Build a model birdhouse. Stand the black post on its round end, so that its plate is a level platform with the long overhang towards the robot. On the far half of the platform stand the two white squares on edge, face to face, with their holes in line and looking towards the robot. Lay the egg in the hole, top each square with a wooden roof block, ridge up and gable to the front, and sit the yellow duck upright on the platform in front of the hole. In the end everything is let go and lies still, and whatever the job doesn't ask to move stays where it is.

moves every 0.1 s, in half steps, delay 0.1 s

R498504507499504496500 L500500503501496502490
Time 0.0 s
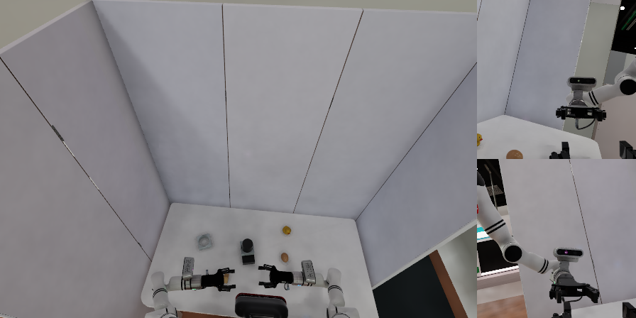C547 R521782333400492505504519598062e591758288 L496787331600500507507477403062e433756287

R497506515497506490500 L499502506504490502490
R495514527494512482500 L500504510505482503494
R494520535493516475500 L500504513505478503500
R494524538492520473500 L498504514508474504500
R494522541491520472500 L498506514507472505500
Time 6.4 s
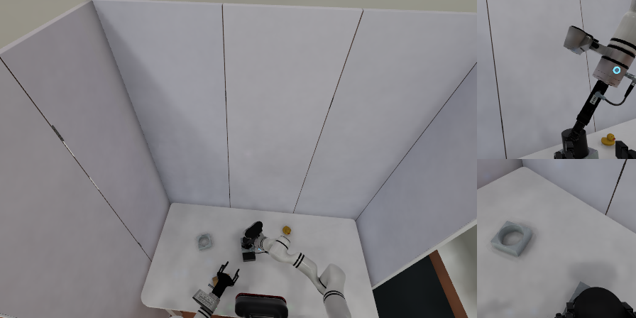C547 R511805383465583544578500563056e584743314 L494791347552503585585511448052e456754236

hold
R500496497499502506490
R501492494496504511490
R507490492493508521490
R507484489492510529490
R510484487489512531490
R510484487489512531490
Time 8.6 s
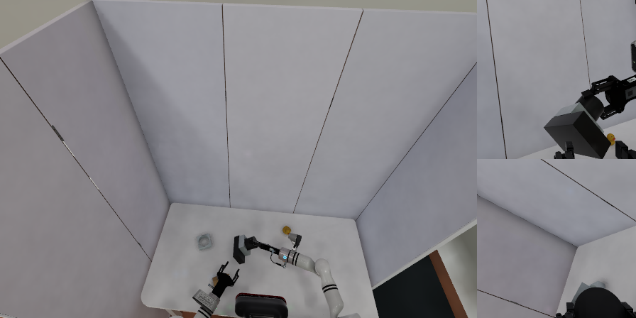C547 R517786373415522548538588528056e593760281 L494791347552503585585511448052e456754236

R505482486490508536490
R506484485490508536490e490506480
R506482485490508536490e492506481
R508484484489508534490
R506482485490508536490
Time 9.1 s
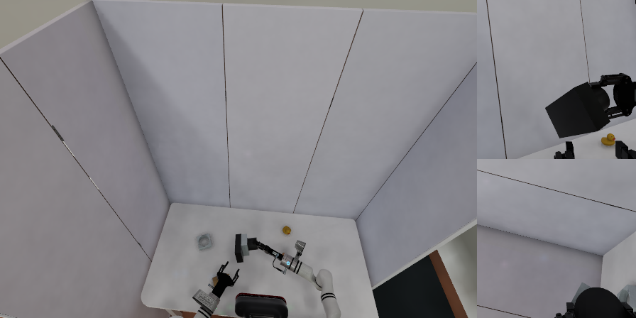C547 R519782370416500554512598517056e588762277 L494791347552503585585511448052e456754236

R504480482491508537490
R505480481490508536490
R504480479490508536490e486504485
R505482481491508537490e487504487
R508484481490508536490
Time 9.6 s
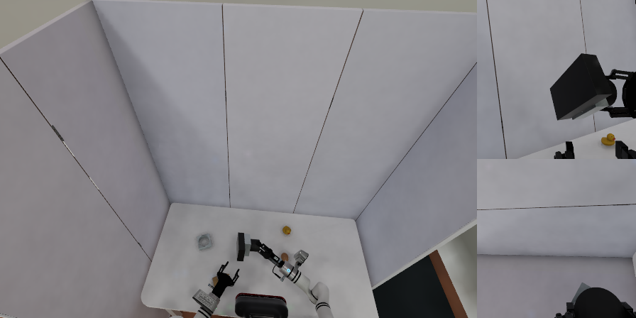C547 R520779366423480561482598509056e582764273 L494791347552503585585511448052e456754236

R507480479492508535490
R504480476493508536490
R506482478493510536490
R503484485497506522490e498500494
R506488488496504518490
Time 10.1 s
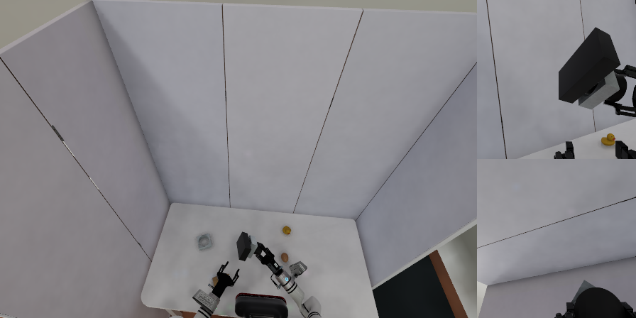C547 R521776362435465568457590505056e577765271 L494791347552503585585511448052e456754236

R509488488496506521490
R503488485496504521490
R505488491497502515490
R505488491498504514490
R505488486496504518490
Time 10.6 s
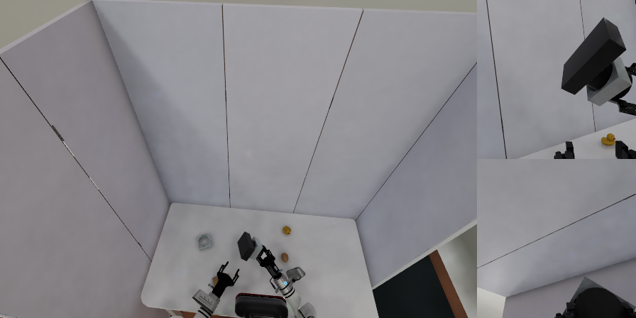C547 R522774359443460572445583503056e577765271 L494791347552503585585511448052e456754236

R506490488496504518490
R507492492499504511490
R503490495501502507490
R502490496
R502494496
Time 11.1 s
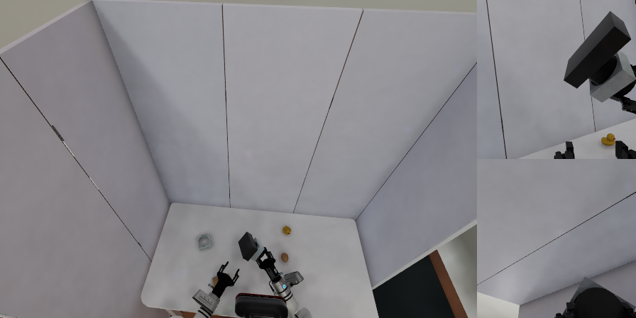C547 R523773358448457574438578502056e577765271 L494792347552503585585511448052e456754236

R502494496
R500494497
R500496497
hold
hold
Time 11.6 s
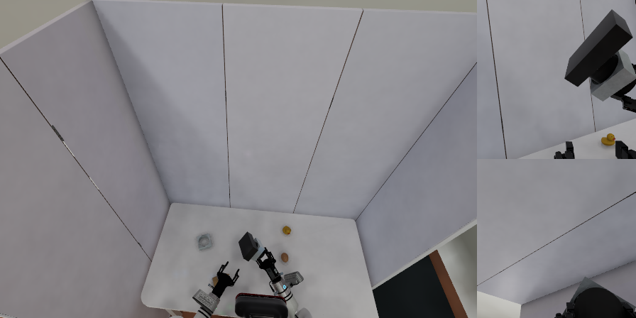C547 R523773358448456573437578502056e577765271 L494792347552503585585511448052e456754236

hold
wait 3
R500510503496504495490
R501518504495506491490
R502540506491508482490
R503552510487512474490
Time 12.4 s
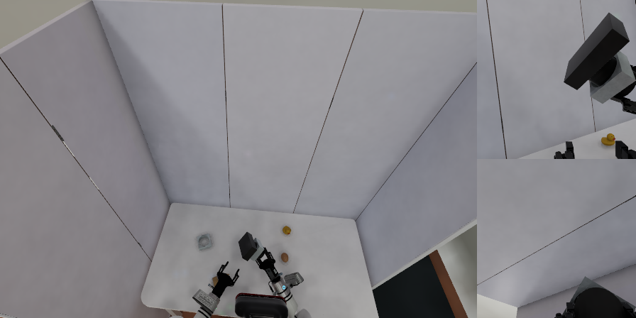C547 R523776358449461577443582503056e578765267 L494792347552503585585511448052e456754236

R503560510485514471490
R503562510485514471490e518496465
R502560509485514471490e516496472
R507554509486514475490
R507538505489508483490
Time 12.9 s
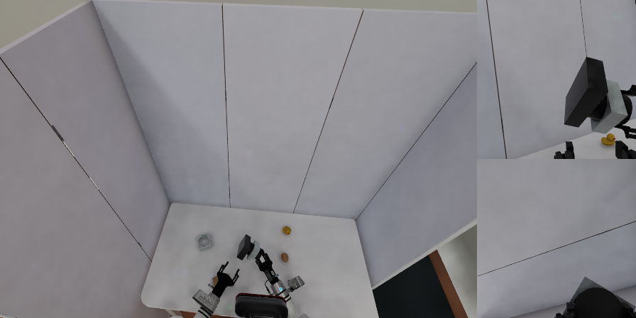C547 R523790361452484586466594499056e580764259 L494792347552503585585511448052e456754236

R501530504492506486490
R501528504495506487490
R501528504493506488490
R501520504494506489490e508498497
R500516503495504494490e511500501
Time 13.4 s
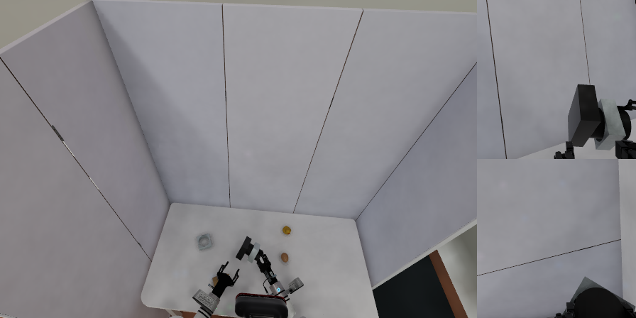C547 R523796362456494590477597495056e579764255 L494792347552503585585511448052e456754236

R502516503495502494490
R501512504497504492490
R500514503497504492490
R500516503495504494490
R501508502e507500505
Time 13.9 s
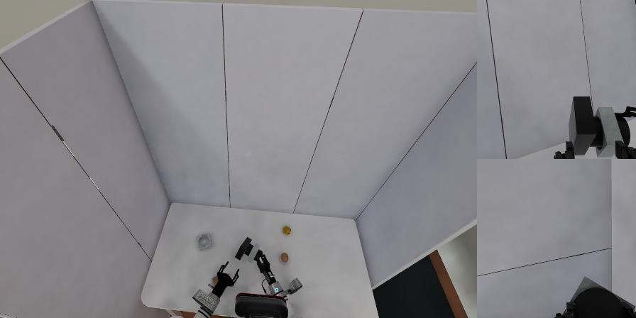C547 R523799363459500591482598492056e579764255 L494792347552503585585511448052e456754236

Re511500507
hold
hold
hold
L507500512
L514500525
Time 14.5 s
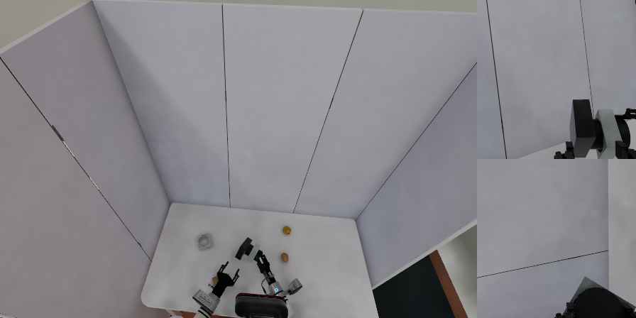C547 R524800363459500591483598492056e580764255 L494792347552503585585511448052e455755238

L525500541499502498500
L531502552e475520540
Re513500513 L531500549
Re515500513 L528502542
L523500536
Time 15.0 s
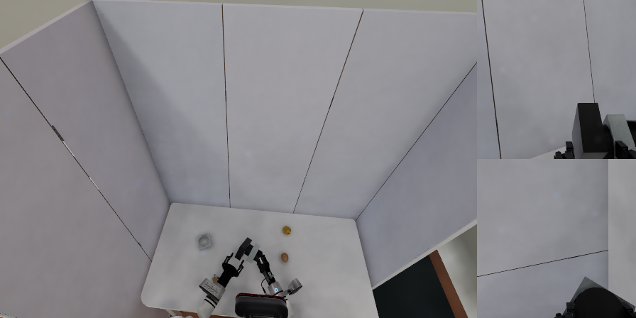C547 R524800363459501591483598492056e581764256 L500792359552504585585510448052e452758244

L521498527
L511500514
L505500506
L502500503500502500460e483500508
Re510500513 L501498502500502500460e484500505
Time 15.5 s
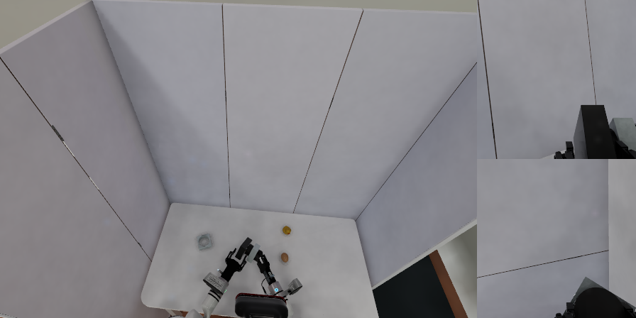C547 R524800363459501591483598492056e582764257 L503792363553503585584510447034e451759248

Re509500511 L500500500500500500461
L500500500500500500472
L500502500500500500472
L499502498500500500472
R500502500500500500514
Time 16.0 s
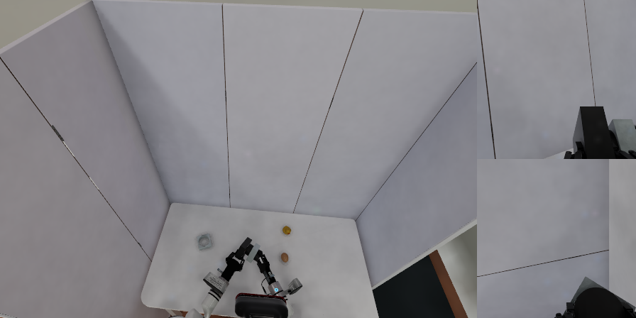C547 R524800363459500591483598492056e582764257 L503792363553503585584510447029e450759249

R500500500500500500507
R500500500500500500506
hold
hold
hold
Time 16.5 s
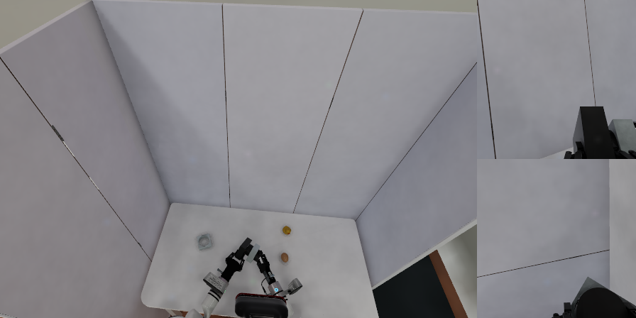C547 R524800363459500591483598492062e583763257 L503792362553503585584510447029e449759249

hold
R504502492
R506502485
R513502472
R518502461 Le477500506
R517500464498498497500 Le473498508
R514496469492494493500
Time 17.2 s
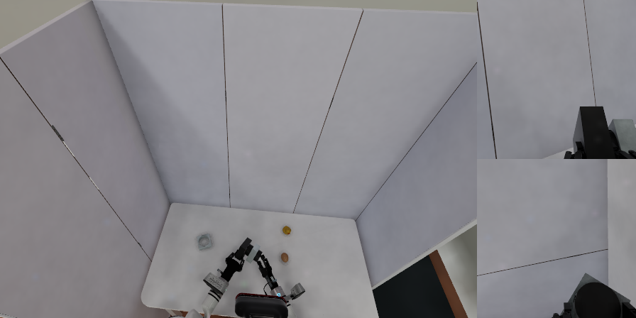C547 R527798356458501591483598492062e588761252 L502793362553504585584509447029e448759249

R508494481485490487500e555474467
R505496491477486480500 L503498500
R501494494474484480500
R500496497474484477500 Le476498509
R499496498474482477500 Le476498509
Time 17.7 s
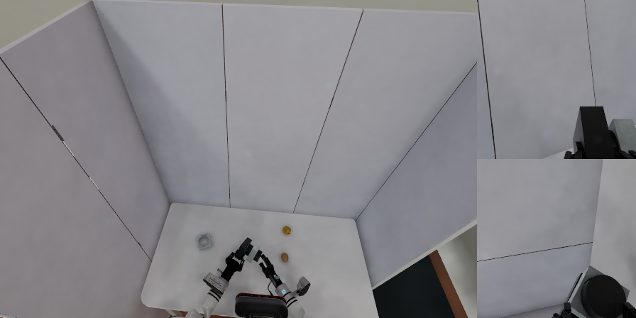C547 R526793355449522584500597475062e597757247 L503792362553503585584510447029e446759250

R499494498473482478500
R497494500473482475481
R492492503474484477481
R492492506476484479489
R493490508476482479500 Le481498508
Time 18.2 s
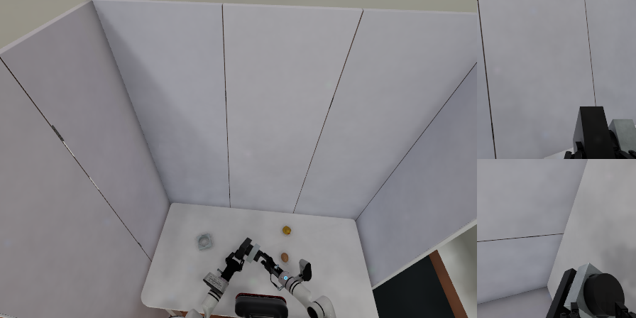C547 R526791357446550567524586455044e598757257 L503792362553503585584509447029e444759251

R492488509477480477500 Le481498508
R492488509479480476500
R493488511479480476500
R493490511477480477500
R494488512478482479500
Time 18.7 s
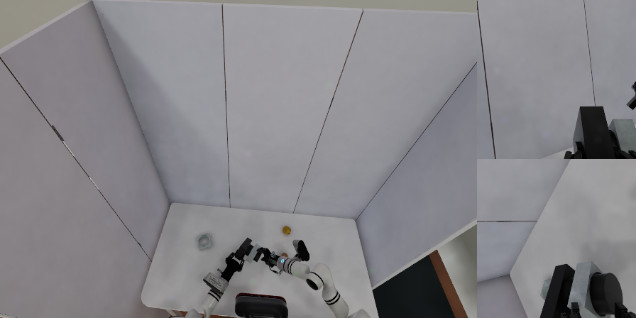C547 R525788360449575542549566443044e599751291 L503792362553503585584509447029e442759252

R494488512480482478500
R494488512479482476500 Le483498508
R494486512477482477500 Le482498509
R494486512478482479500
R494486512478482479500
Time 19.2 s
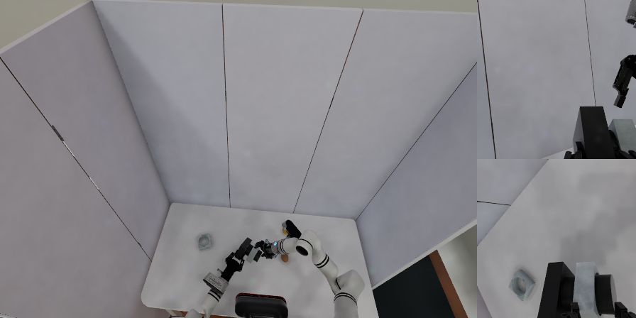C547 R524786363461590517569541441044e592735316 L503792362553503585584510447029e440759252

R493486511478482479500
R492486509482484481500
R494490505487490487500
R495492504487492487500
R495494504485488487500 Le486498508
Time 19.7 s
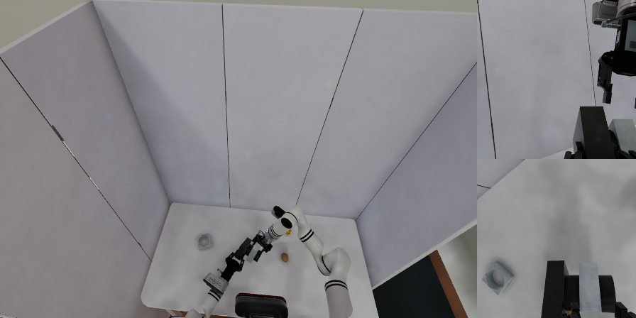C547 R523784365472596501579523444044e579721327 L503792362553503585584509447029e440759253

R491492505487488487500 Le486498508
R493494501489492489500
R494494499490492490500
R496496498495496494500
R495496497
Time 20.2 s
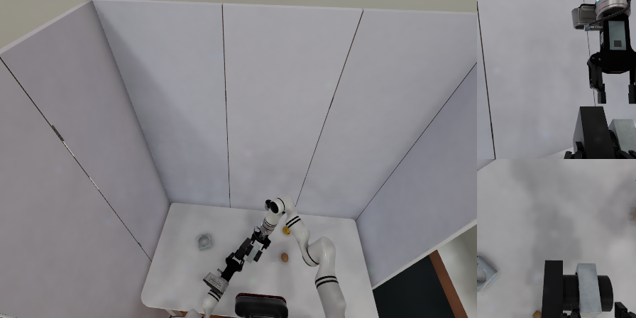C547 R521782367481598491585512449044e567711330 L503792363553503585584509447029e438759253

R502502496
R503502498
R503502498
R503502498
hold
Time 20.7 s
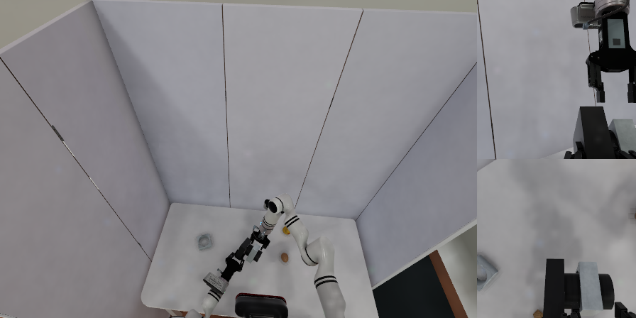C547 R521782366481598490585512448044e566710330 L503792362553503585584510447029e438758254

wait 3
R499508498
R498518497500502500500
R493530495498504501500
R493538495498506501500
R495534497
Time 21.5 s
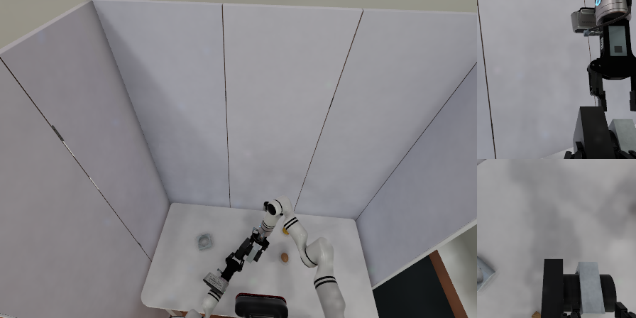C547 R520788365481598490584511447044e566713330 L503792362553503585584510447029e438758254

R496526498
R497514500
R498508501
R500504503500500500460
R500502500500500500460
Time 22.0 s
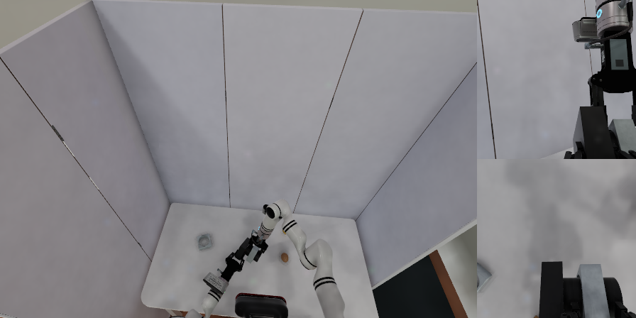C547 R520791365481598490584511446030e565715329 L503792362553503585584510447029e438758254

R498500501501500502471
R498500501501500502472
R501500502500502500472
R500500500500500500472
R502498499
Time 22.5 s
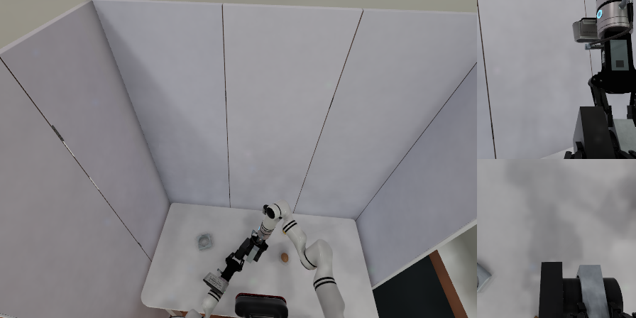C547 R520791365480598490583511446029e567716329 L503793362553503585584510447029e438758254

R506498498
R521500488
R534502478
R549506472
R555508467
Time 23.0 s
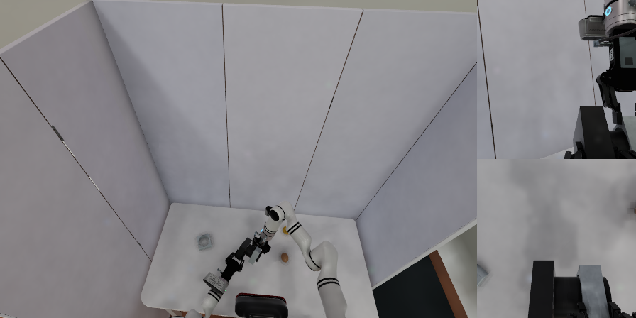C547 R525791362480598491584512447029e573719328 L503792362553503585584510447029e438758254

R554506468
R546500474
R534498481
R528484483
R525468483
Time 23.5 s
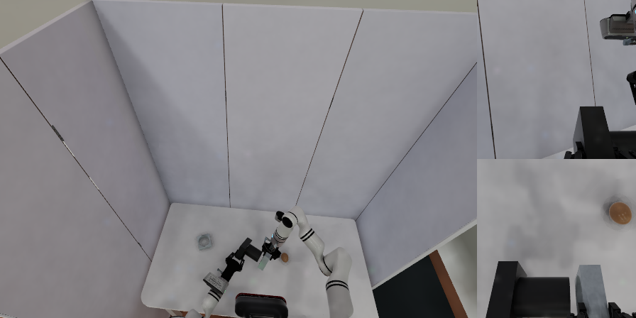C547 R535790355480598490584512447029e584723326 L503792362553503585584509447029e438758254

R520470490
R513480495
R506490495
R503496498
hold
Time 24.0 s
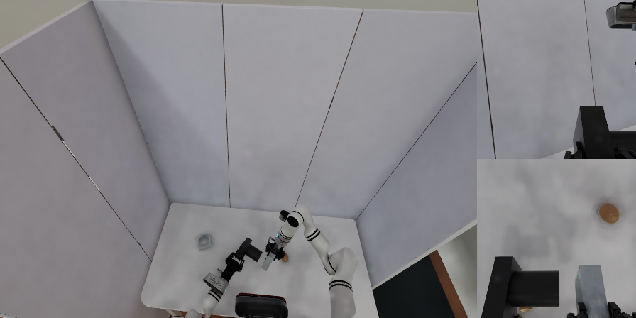C547 R538785354480598490584512447029e588722326 L503792362553503585584510447029e438759254

hold
L501502502504500505490
L503504500509502511490
L509504498514504517490
L512504499519504524490
L513506500520504525490
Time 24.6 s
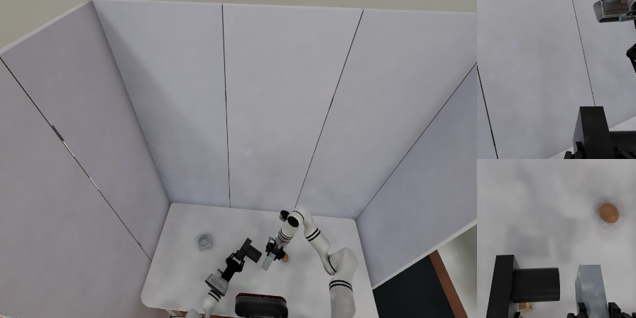C547 R538785354480598490584511447029e588722326 L504795362554503584581526447029e439759255

L513508500520504525490
L513508500521506527490e501504517
L512506499521506527490e496504518
R501500502503496500490 L510506500520506525490
R501500504506490501490 L512510499520504525490
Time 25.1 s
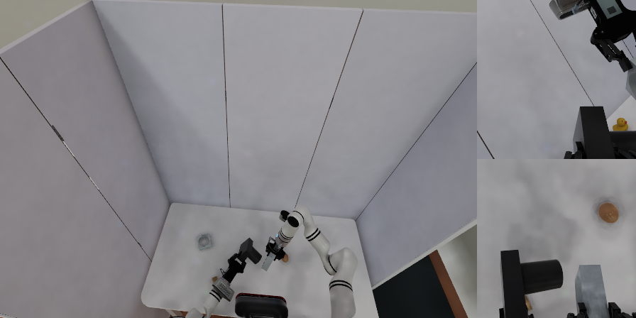C547 R538785354480598491584512448029e588722326 L506798362557502582567556451029e441760258

R503498510510480503490 L513508500521504527490
R503496513514472505490 L514506499521506527490
R504496515514470505490 L512508499521506527490
R502496516514468505490 L512508499520506525490
R502496516515468506490 L513508500520504525490e498502517
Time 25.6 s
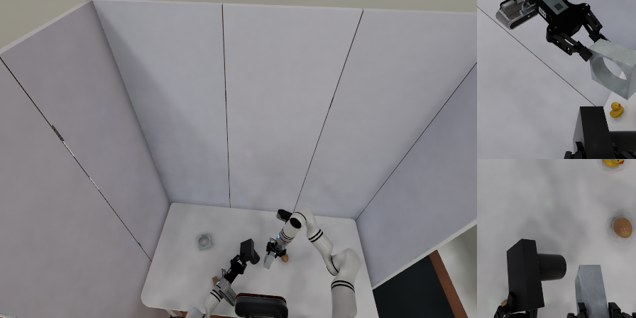C547 R538784357479598496594519472029e591722325 L508801362561503579547579461029e443761261

R504496515515468506490 L513508500521504527490e496502518
R505498516514468505490 L512508499520506525490
R502496516515468506490 L509508498520506525490
R504496515515470506490 L512508499521504527490
R504496515514470505490 L514508499521504527490
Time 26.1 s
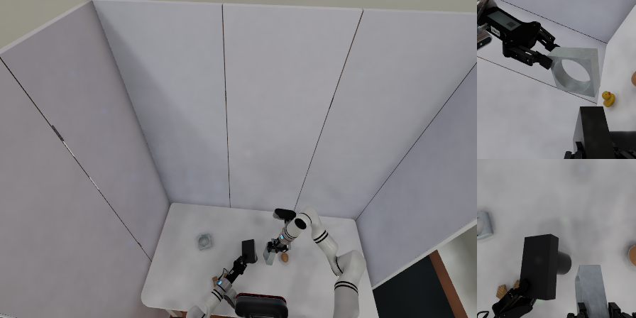C547 R540783361474597502596526504029e595721323 L511804361563504578522595477029e443762264

R502494516515470506490 L514508499520506525490
R502494516515470506490 L513508500520506525490
R504496515514470505490 L510512500519504524490
R502496516515468506490 L512516499516504520490e502502522
R502496516515468506490 L509524498509502511490e506502533
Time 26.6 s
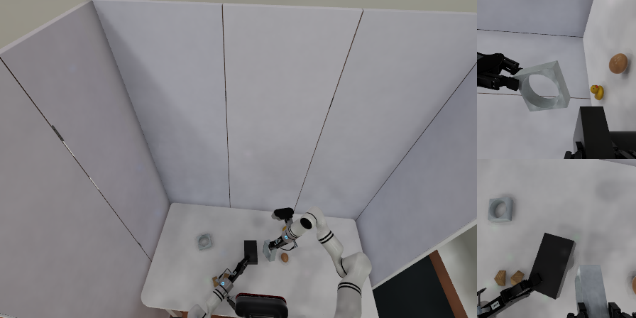C547 R540782364468595506589528537029e598721322 L514809361565506576497600494029e446762267

R504496515514470505490 L503530500502502503490
R502494516515470506490 L503526500
R502494516515470506490 L507512502
R504496515514470505490 L504504502
R504494515515470506490 L503502500
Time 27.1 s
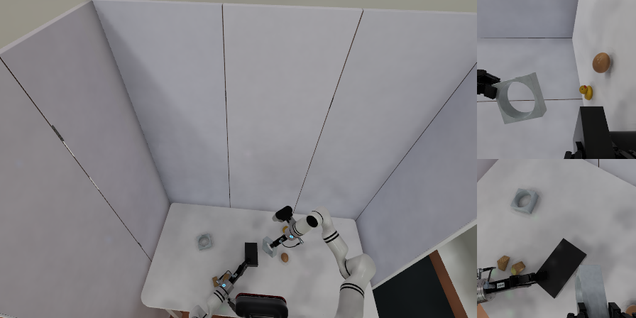C547 R541781368461592508570524567029e601721321 L514815361566506575496600495029e449762275

R502494516515470506490 L503500500502500499528
R504496515514470505490 L503500500500500500528
R501494514515468506490 L503500500500500500523
R501492517515468506490 L497504500500500500505
R501492517515470506490
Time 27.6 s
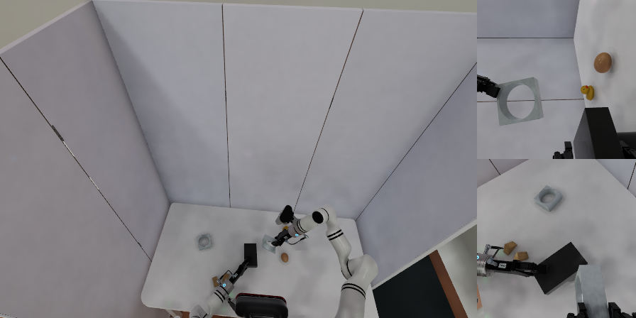C547 R543780371455589507548518586029e602720320 L514815361566506575496600496055e449762276

R498492517515470506490 L503496500
R500492516515468506490
R498492514514470505490 L497504500
R497494510508484501490 L497504500
R496494508508482504490
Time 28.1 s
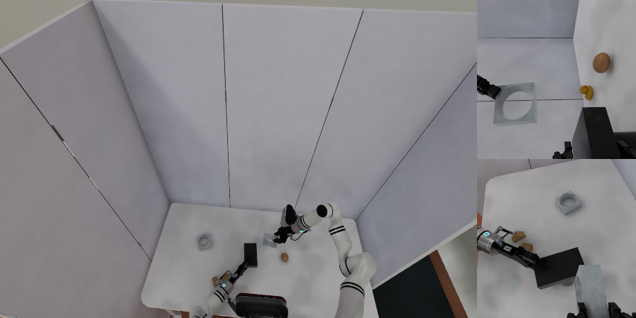C547 R543779375450587505525509596029e600718322 L514815361566506575496600496055e449762277

R500494510511474504490
R499496508510480503490
R495494507508482504490
R496496508508480504490 Le489498506
R495494507507486502490 Le489498506
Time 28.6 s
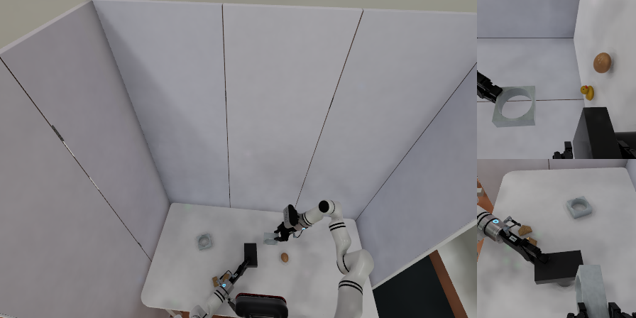C547 R544778377447585502506501600029e598716324 L515814361566505575496600496055e449762277

R494496502503494500490 L497500502
hold
hold
L499504498
hold
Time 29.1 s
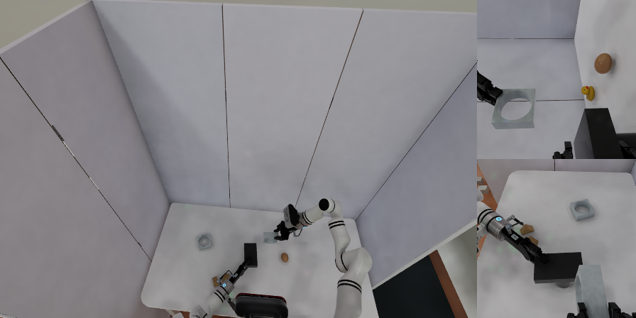C547 R544778377446584502504500600029e596715325 L514815361566506575496600496055e449762278

hold
hold
hold
R484506500 L491498489
R470514501 L484498480
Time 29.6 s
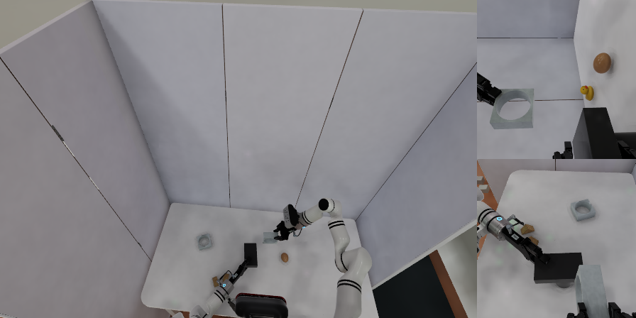C547 R543778377447584502503500600029e595716325 L514814361566505575497600497055e447762277

R451524503 L468502466
R440530504501498502490 L461502457
R447524504 L466504463
R450526504 L467502470498498504500
R442532504500498500490 L463498473498498507500
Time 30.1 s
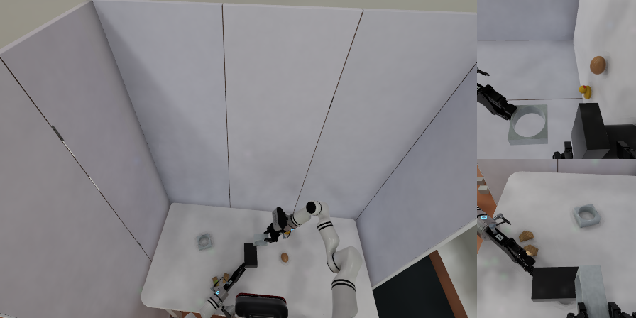C547 R530785378446584502502499600029e588719326 L506813352566505575496600497055e439760269

R448528502 L464504477496500508500
R458528502 L462506497495500517500
R465536504 L454506513494498528500
R478534502 L446506522493496533472
R490524500 L447508526493496536472
